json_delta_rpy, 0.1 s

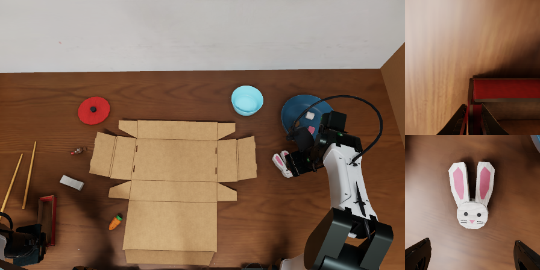R 331 -346 102, 16 5 -99, 32 -95 0, 66. L 110 436 23, 0 -1 -100, 99 16 0, 9. Camera 78 -32 896, 41 -2 -91, -2 -100 1

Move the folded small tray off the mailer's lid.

{"right": {"grip": 0.73}, "left": {"grip": 0.05}}
